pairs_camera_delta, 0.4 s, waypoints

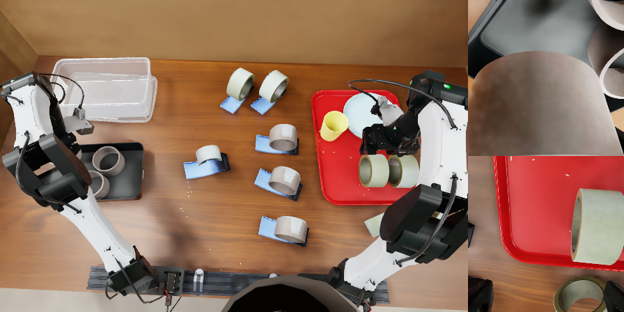R 367 -13 781, -9 37 93, 100 0 9, 71. L -498 -10 868, -23 61 76, 74 61 -27, 80. Camera 908, 0 -39 -92

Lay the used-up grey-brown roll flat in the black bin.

R: position x=+53 y=+10 z=+20 rotation rx=-1.4 ry=+6.0 rz=+0.6 grip=+1 | L: position x=+3 y=+5 z=+16 rotation rx=-1.2 ry=-0.1 rz=+2.1 grip=-39
